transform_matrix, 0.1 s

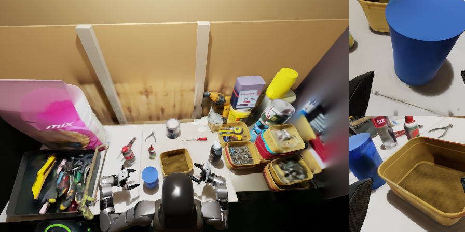R 228 -85 155, 49 85 -21, 80 -53 -27, 82. L 187 239 128, 30 -81 -50, -93 -36 3, 82. Camera -86 24 1065, 62 0 -78, 1 -100 1
right matrix: 0.338 0.803 0.490 0.228 0.039 -0.533 0.845 -0.085 0.940 -0.267 -0.211 0.155; gripper: 0.082
left matrix: 0.206 -0.931 0.302 0.187 -0.461 -0.365 -0.809 0.239 0.863 0.027 -0.505 0.128; gripper: 0.082

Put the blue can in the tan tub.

right matrix: 0.304 0.891 0.337 0.219 0.199 -0.406 0.892 -0.020 0.932 -0.205 -0.301 0.148
left matrix: 0.136 -0.966 0.222 0.188 -0.446 -0.260 -0.857 0.232 0.885 0.017 -0.466 0.126
